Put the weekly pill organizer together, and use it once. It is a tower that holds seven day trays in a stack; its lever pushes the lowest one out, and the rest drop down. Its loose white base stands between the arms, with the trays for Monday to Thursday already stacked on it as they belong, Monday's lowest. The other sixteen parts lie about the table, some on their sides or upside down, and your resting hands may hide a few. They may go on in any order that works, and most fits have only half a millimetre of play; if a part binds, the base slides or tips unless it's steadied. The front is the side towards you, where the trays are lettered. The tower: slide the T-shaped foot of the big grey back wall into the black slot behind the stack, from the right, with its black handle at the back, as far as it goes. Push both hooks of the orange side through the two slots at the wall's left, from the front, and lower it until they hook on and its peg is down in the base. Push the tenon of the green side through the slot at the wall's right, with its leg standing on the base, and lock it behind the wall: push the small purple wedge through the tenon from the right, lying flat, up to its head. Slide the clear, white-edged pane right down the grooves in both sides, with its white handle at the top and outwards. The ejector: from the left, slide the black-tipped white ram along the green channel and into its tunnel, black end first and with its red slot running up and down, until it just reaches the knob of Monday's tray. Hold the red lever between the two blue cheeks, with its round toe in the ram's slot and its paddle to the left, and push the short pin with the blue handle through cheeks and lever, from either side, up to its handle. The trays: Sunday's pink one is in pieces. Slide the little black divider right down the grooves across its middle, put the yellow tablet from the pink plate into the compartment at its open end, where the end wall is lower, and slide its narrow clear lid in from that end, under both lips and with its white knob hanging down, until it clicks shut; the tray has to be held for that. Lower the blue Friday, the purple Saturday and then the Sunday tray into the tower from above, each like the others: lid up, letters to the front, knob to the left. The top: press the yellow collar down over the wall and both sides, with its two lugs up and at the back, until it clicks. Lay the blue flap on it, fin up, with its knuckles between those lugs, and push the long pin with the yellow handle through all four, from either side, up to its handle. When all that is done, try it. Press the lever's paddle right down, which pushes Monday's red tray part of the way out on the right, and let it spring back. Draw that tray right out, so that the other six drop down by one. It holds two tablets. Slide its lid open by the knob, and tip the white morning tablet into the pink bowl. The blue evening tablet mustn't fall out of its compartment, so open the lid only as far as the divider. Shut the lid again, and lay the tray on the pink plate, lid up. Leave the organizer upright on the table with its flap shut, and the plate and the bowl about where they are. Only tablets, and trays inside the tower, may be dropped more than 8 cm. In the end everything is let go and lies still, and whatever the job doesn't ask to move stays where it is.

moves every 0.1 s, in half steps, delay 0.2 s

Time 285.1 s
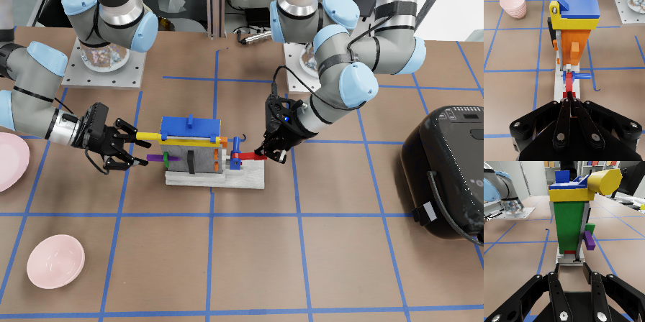C562 R451686349582558501501500400052 L523676348450587500500500600000

L499560502
L496554503
L494546503
L492536502
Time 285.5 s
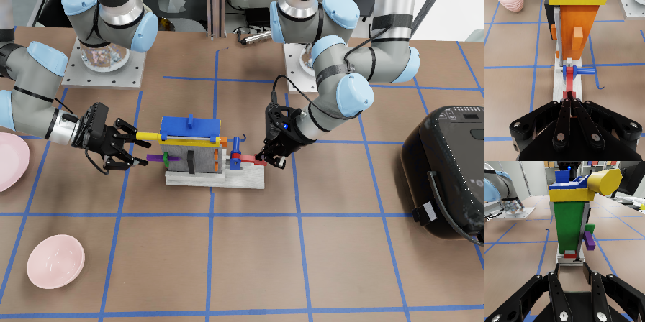C562 R451686349582558501501500400052 L524683348450587500500500600000

L491526504
L494518503
L495512504
L496508503
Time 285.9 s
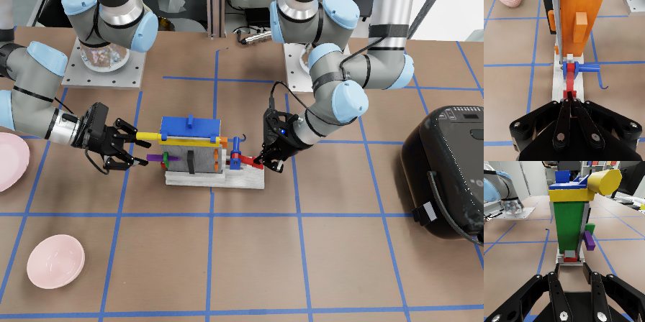C562 R451686349582558501501500400052 L523687348450587500499500600000

L498504503
L498504503
L498502503
hold
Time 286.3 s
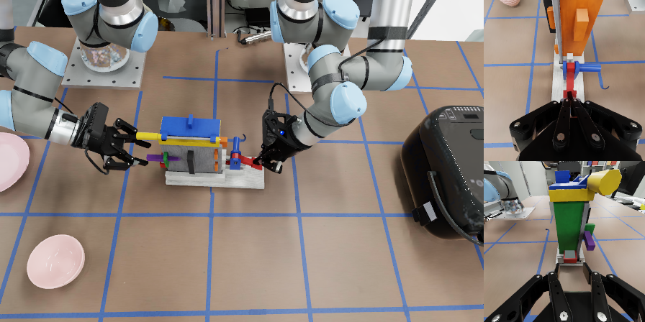C562 R451686349582558501501500400052 L523688348450587500499500600000

hold
L504484500
L509468500
L509446500
L509426496
L500416496
L491410495
L480410495
